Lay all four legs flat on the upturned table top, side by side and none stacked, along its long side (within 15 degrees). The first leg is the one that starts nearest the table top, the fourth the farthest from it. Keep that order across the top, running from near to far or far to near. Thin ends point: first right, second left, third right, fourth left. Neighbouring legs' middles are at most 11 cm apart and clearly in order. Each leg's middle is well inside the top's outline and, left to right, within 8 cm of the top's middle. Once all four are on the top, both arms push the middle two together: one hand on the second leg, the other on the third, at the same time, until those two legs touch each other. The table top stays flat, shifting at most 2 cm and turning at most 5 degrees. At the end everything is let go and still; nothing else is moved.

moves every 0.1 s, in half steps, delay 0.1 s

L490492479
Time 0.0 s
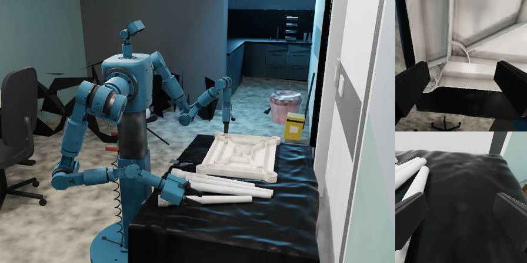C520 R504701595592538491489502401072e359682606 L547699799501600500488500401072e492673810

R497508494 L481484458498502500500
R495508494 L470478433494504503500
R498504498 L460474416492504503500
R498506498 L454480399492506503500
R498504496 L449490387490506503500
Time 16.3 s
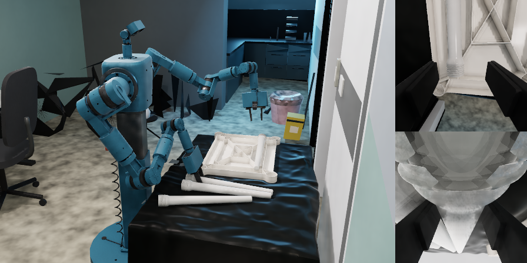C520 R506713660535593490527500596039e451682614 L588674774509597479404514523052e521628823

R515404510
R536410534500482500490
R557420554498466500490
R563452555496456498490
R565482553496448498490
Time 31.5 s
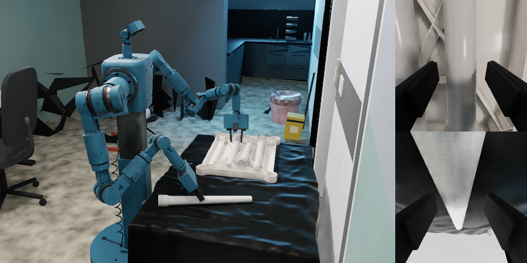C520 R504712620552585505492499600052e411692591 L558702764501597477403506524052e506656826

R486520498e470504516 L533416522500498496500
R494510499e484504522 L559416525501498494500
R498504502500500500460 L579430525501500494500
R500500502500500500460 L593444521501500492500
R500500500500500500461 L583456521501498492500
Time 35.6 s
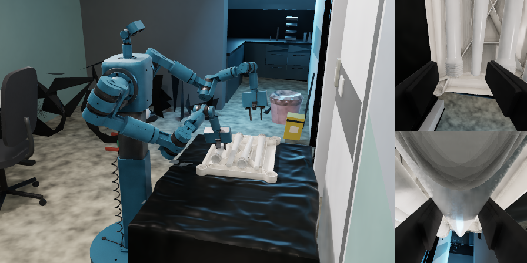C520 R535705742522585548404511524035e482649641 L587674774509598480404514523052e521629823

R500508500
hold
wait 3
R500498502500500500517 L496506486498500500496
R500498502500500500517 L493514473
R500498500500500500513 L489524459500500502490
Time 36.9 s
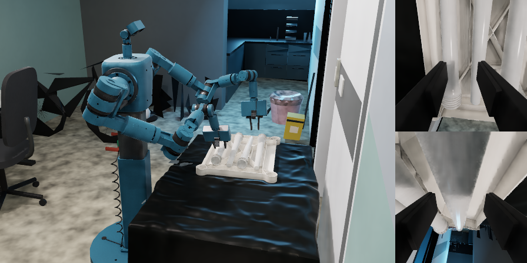C520 R533701740521585548403511523049e484646637 L583684756506597478403511523029e520635812

R510474465496500498482 L479542422498502504485
R517494470496500498484 L480540428498500504488
R515498472496500498479 L483534440498500504492
R517500474496502498483 L486528449
R517498474496502498479 L489520461498500502493
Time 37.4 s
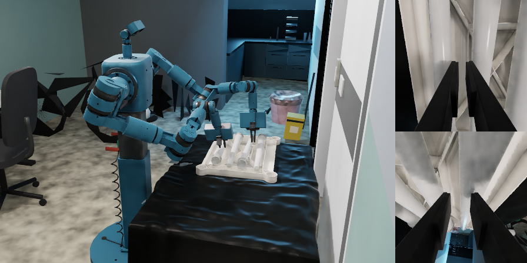C520 R536697731522587545404513523019e488645631 L579694737502597477403508523006e519638799

R515498474496500498484 L493516471498500502495
R509500487e496508496 L496508486
Re492512503 L498502496
hold
hold
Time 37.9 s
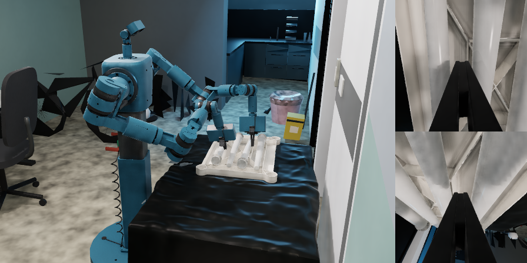C520 R539697727523587543404514524000e488645629 L577697732501597476403507524000e518639795

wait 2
R502508504 L500508498
R505518507 L502518496
R507526511 L501526494
R508530515 L501530492
R508530515 L499532492
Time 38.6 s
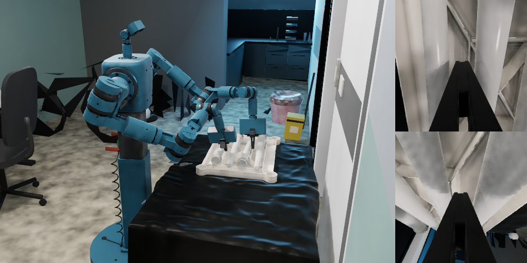C520 R541701728523587543404514524000e487646631 L578701731502597476403507523000e518640794

R510532515 L497532492
R512526513 L493526495
R513518509 L490520497
R514512502 L488512501
R514506498 L486506504
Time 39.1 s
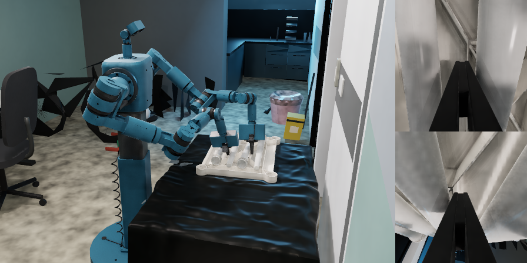C520 R544707731524587542404514524000e485646636 L576708729501597476403507524000e516644793

R514502496 L486502504
R514500496 L486500502
R514498496 L488500503
R512498497 L490502503
R510500499 L492502503
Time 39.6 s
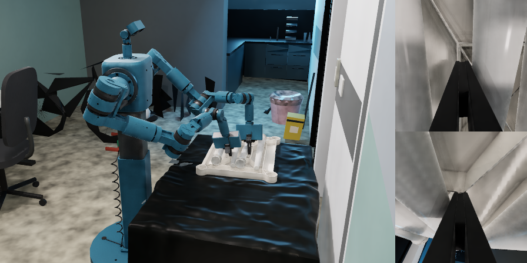C520 R547708730523588542404514523000e485645638 L573708730502597476403507523000e514647795

R508500499 L492500501
R506500499 L494500501
R504500498
hold
hold
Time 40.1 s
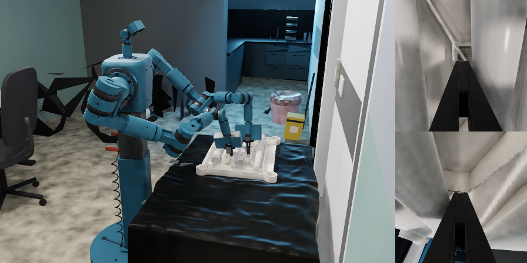C520 R549708730523588542404514523000e486644638 L572708730502597476403508523000e514648796

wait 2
R500500500
R498500502 L502500500
hold
R498500500 L502500500
R496500500 L504500500
R496500500 L504500500
R496500500 L506500497
R494500503 L506500497
R487486495 L508484501
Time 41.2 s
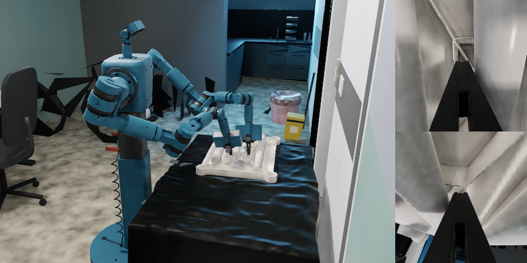C520 R548707732523587543404514523000e486644638 L572709731501597477403507523000e514647796

R481472488e510498469 L513470505
R481450476500500500514 L509450509500500500514
R482432464500500500505 L504434516500500500505
R477426440502500500520 L509424539500500500519
R471424423502500498521 L513420561500500500521
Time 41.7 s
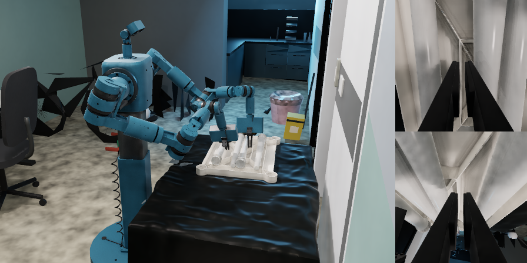C520 R541695725522587543404513523010e489643628 L574697734501597477403506524010e517642798

R474436416500500498540e498520432 L518432566500500498540
R476446418500500500530e490528445 L518446566500500498530
R479460438502502502533 L512458555500498500533
R485470453500500500518 L511468541500498500519
R493486475500500500505 L506484519500500500505
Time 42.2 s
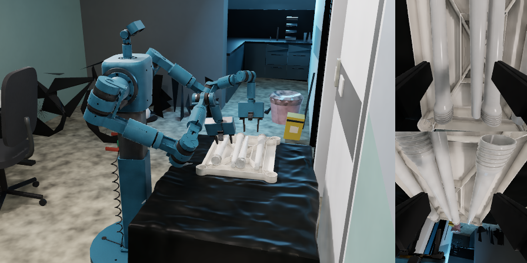C520 R535680705524587543404514523069e489646612 L577682750501597477403506523069e520636808

R502496496e494510503 L502496504
R500500500e495510509
hold
hold
hold
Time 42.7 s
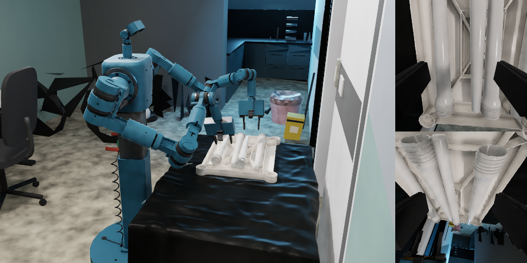C520 R535679703523587543404514524072e489647610 L578680752501597477403507523072e520634810

hold
hold
hold
hold
hold
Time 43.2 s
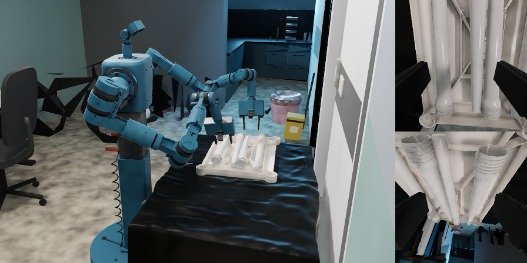C520 R535679703523587543404514524072e489647610 L578680752501597477403507523072e520634810

hold
hold
hold
hold
hold
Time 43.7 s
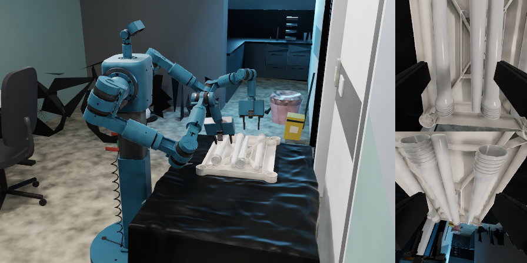C520 R535679703523587543404514524072e489647610 L578680752501597477403507523072e520634810

done
